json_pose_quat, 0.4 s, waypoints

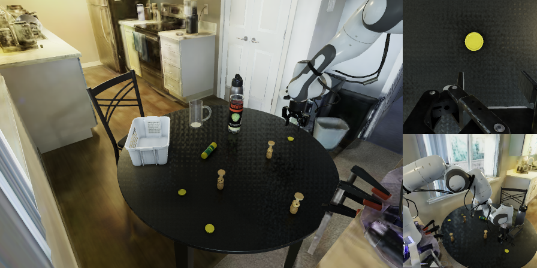R 581 -331 97, -2 -8 -100, -100 3 2, 70. Camera 90 678 722, 65 -52 -55, -63 -78 1
{"arm": {"position": [0.581, -0.331, 0.097], "rotation": [0.034, 0.697, -0.716, 0.022], "gripper": 0.070}}

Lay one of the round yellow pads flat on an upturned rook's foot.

{"arm": {"position": [0.595, -0.364, 0.048], "rotation": [0.061, 0.697, -0.712, 0.061], "gripper": 0.069}}
